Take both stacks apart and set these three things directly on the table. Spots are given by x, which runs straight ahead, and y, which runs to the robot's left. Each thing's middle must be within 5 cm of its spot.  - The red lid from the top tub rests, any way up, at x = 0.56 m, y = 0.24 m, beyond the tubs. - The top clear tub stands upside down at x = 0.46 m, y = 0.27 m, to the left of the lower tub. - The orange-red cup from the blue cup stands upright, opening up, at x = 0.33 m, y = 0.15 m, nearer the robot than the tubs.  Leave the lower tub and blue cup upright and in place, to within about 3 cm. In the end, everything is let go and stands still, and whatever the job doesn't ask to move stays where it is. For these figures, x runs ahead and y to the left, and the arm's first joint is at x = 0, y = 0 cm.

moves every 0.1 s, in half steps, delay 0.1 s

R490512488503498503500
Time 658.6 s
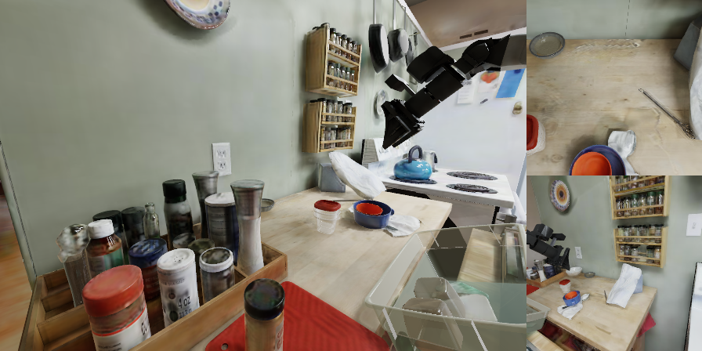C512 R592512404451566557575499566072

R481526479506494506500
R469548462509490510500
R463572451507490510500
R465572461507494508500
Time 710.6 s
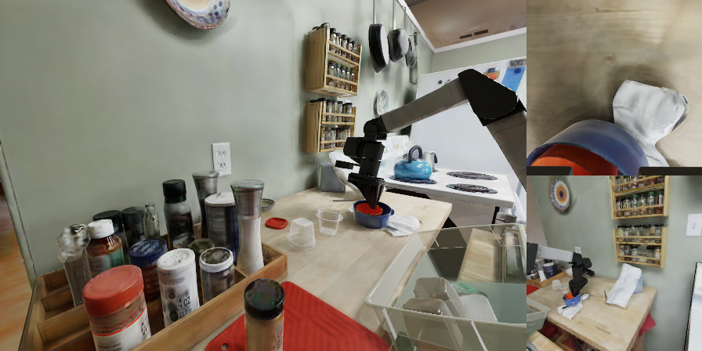C512 R588562408481598493573519566003

R497508503
R498508501
R498506501
R503494501504500501497
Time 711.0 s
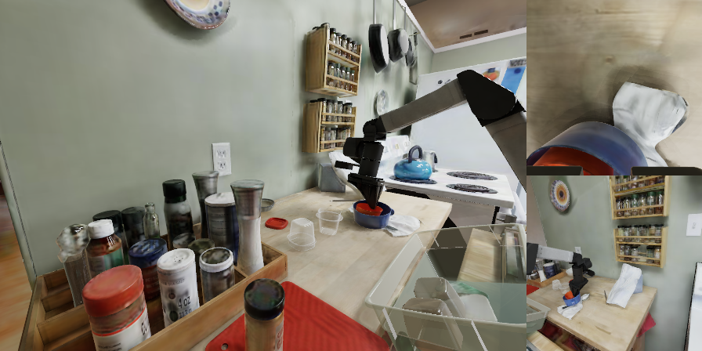C512 R587563408481598493573519566003

R505480503508502504497
R509460503513502508497
R514440504518504511497
R516414505524504516497
R517398507529506518497
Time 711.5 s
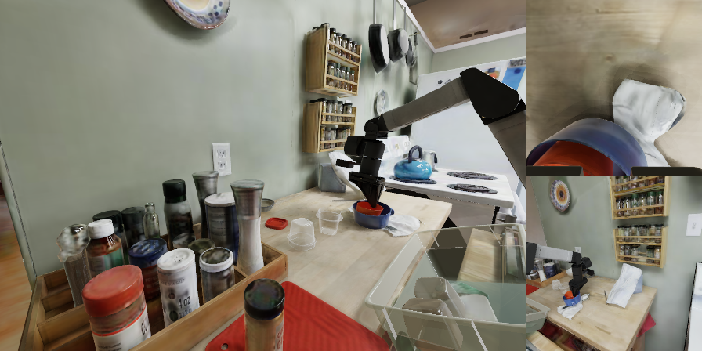C512 R588558408478598497573518566003

R514404504526504517497
R515418500521504514497
R515450495513504508497
R515472493508504504497
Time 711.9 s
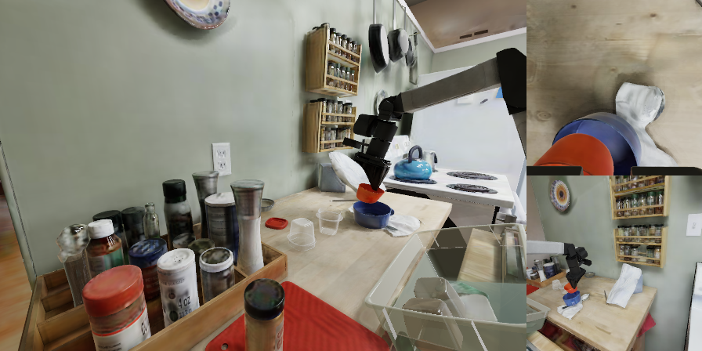C512 R588547410471595507573517567003

R513482494
R512484492
R512484492
R512484492
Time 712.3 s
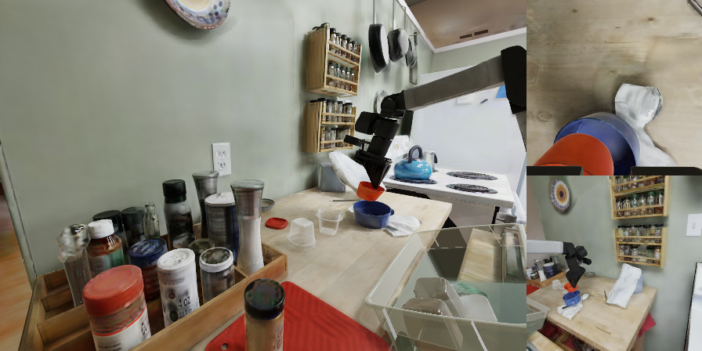C512 R589546410470595508573517567003

R510486493
R507492496
R504498499
R503504501
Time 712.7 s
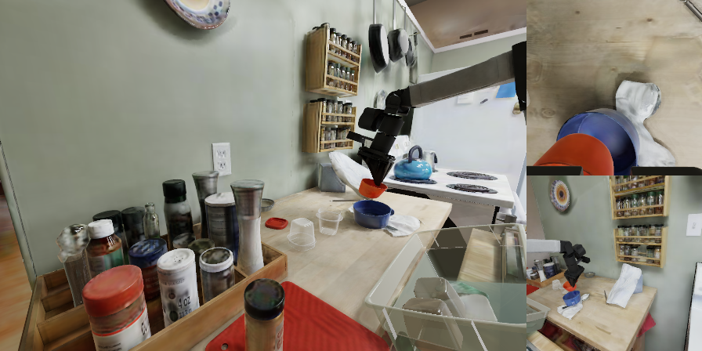C512 R590543409469594510573517567003

R503504501
R501504502
R501504502
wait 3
R491500486497510499497
R486498469495522497497
R478498450492534496497
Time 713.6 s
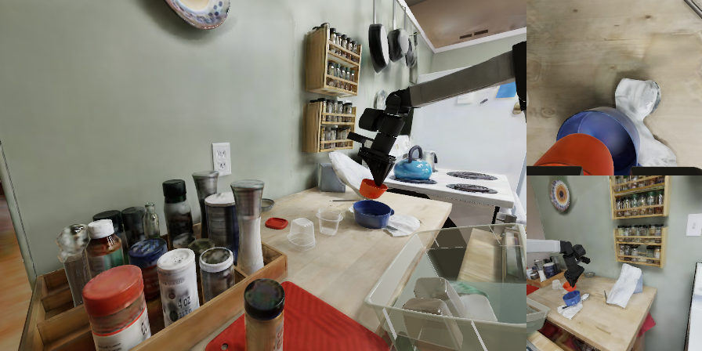C512 R590544408470595510575517564003

R469490436491542497497
R464486432491548499497
R464488434492552501497
R471496434489554499497
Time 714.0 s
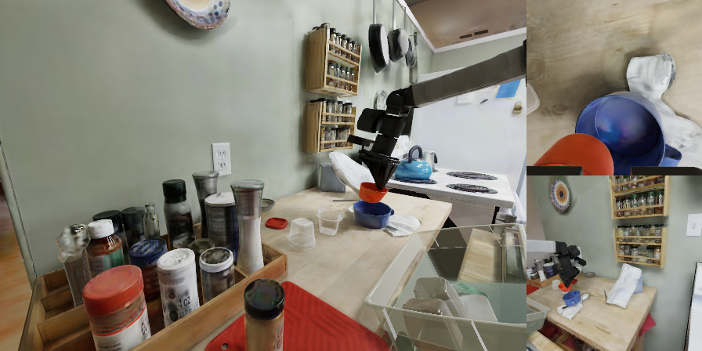C512 R586544399475596510586518548003

R469502436489556499497
R468504439488556502497
R466504439489556504497
R465506442491556505497
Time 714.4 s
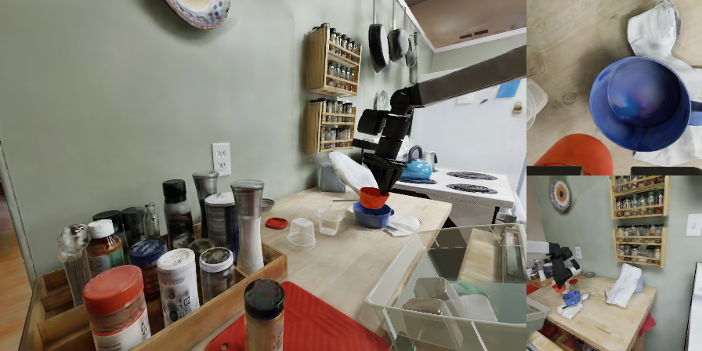C512 R583546388480598509596517523003

R461508443492556507497
R458520448492556509497
R458530453493558511497
R463544468495550512497
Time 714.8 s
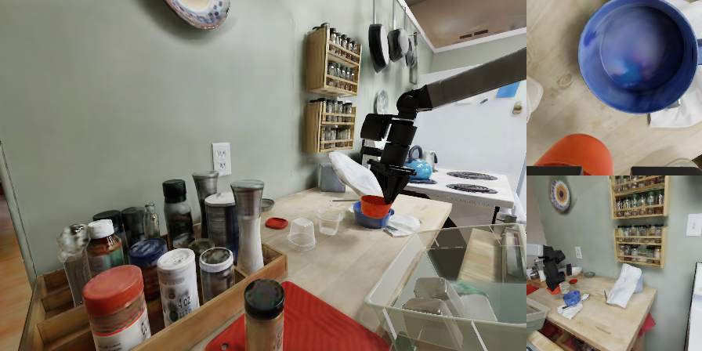C512 R580549377484598507599517496003

R465548484499538511497
R466542500502530512497
R467522508506518513497
R468518510506512513497
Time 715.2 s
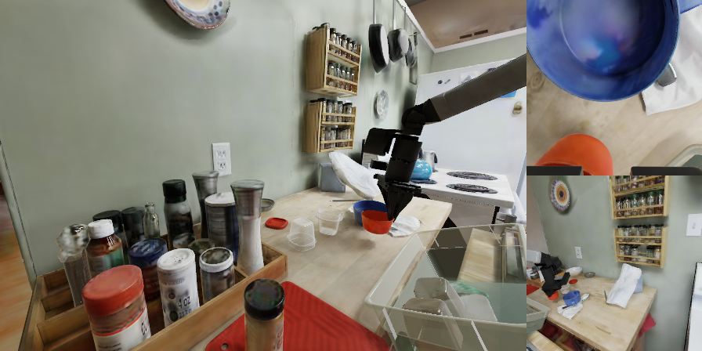C512 R579558372485599507595516475003

R471520507506506511497
R477522505505504509497
R480522502504502507497
R480520502504502505497
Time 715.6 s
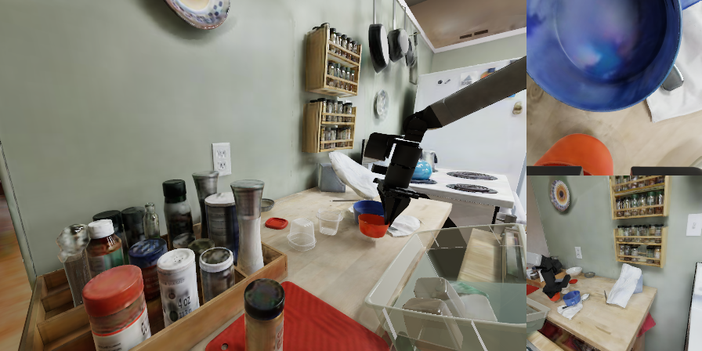C512 R578561373483598509594519471003

R482518502504500505497
R482520502
R484524501501500504497
R485522500
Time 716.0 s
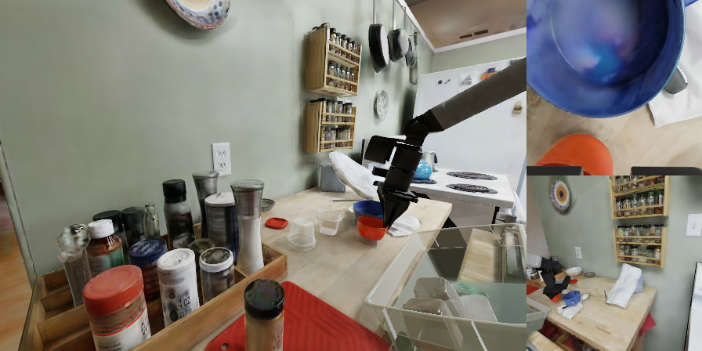C512 R578563373481598510593521470003

R485518500501500502523
R487514500501498502523
R487512500500498500521
R489514497
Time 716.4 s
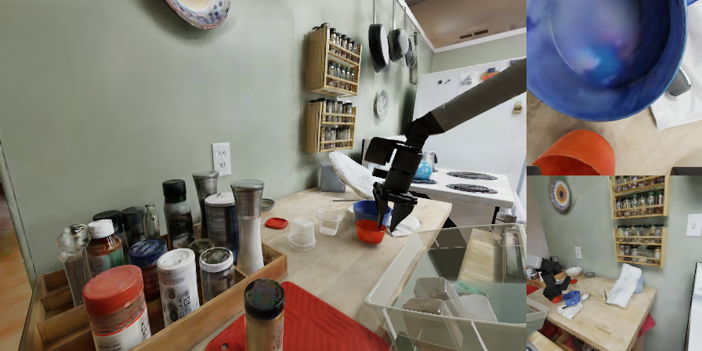C512 R577564374480598510593522469027

R489514497
R491512499
R493508498
R494502502
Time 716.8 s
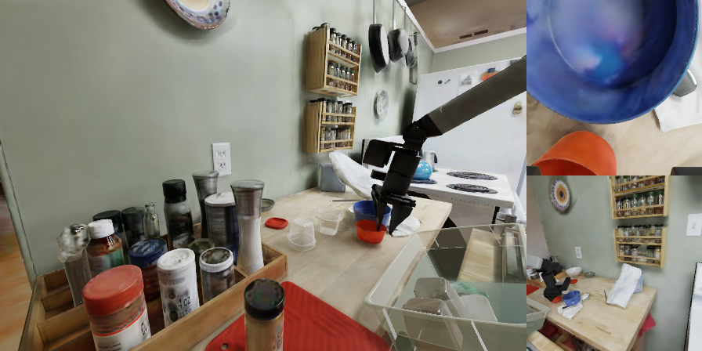C512 R577565373481598510593521470026

R496500501
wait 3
R497482499504498505500
R496468495507498510500
R493440492512496519500
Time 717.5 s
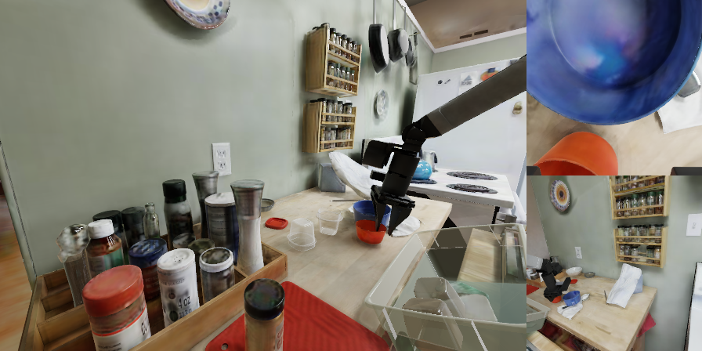C512 R576566373481598510593521470026

R493414490517494528500
R494402489520494531500
R496408487518494530500
R500434485513496521540
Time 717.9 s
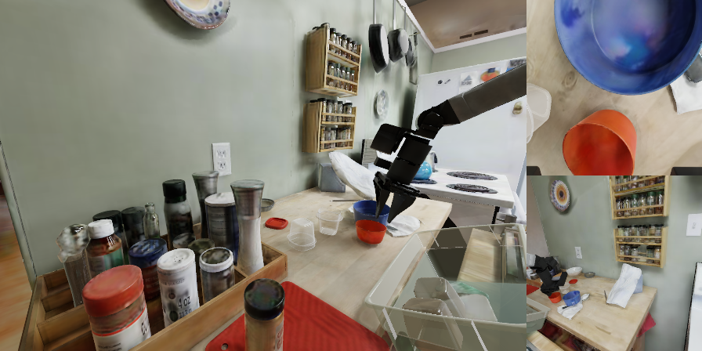C512 R574554372469593517590535475026

R504452486509496516540
R507474489505498509535
R510484493504500505514
R509490495
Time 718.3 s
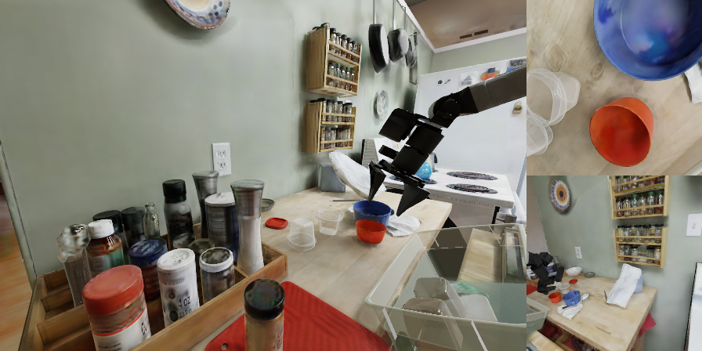C512 R573548371461590520588542478073

R509490495
R510490497
R510490497
R508490498
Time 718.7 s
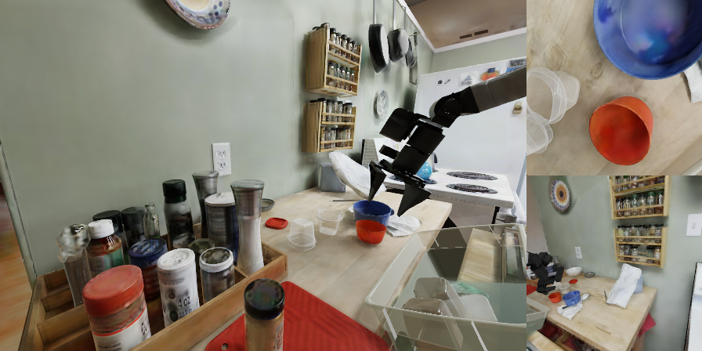C512 R573548371461590520588543478073

R506494498
R504498499
R504502499
hold
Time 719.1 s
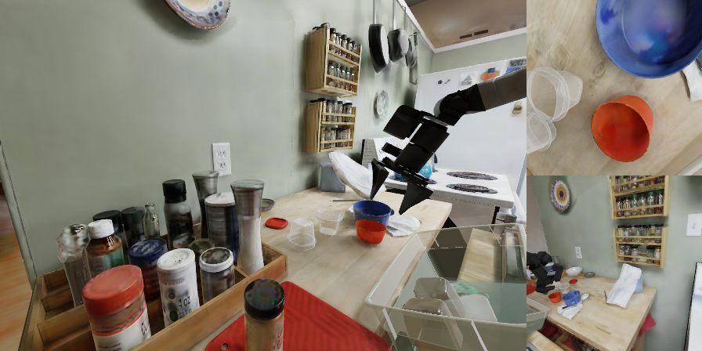C512 R574546370460589521587544479073

hold
hold
hold
hold
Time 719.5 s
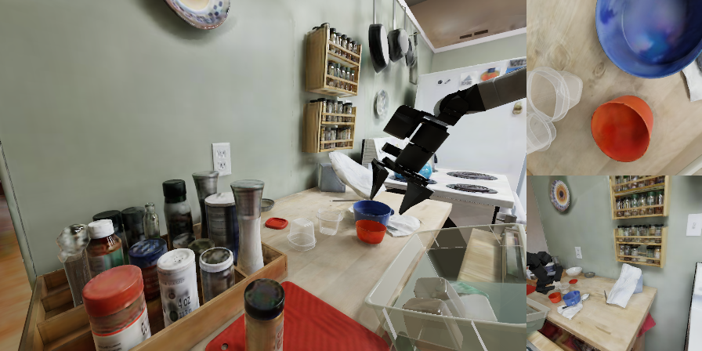C512 R574546370460589521587544479073

hold
hold
hold
hold
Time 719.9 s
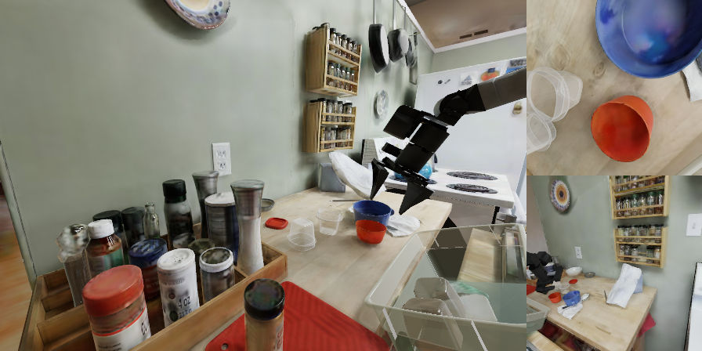C512 R574546370460589521587544479073

hold
hold
hold
hold
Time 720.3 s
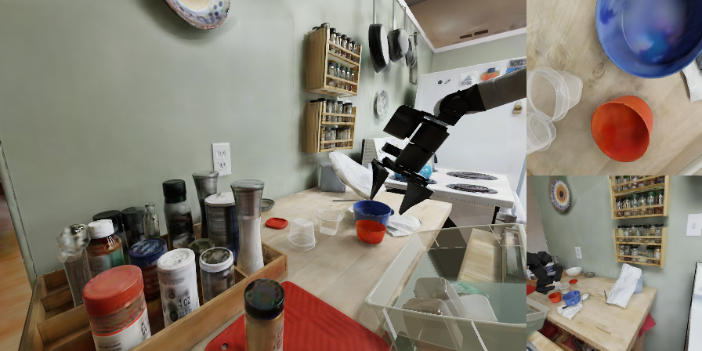C512 R574546370460589521587544479073

done
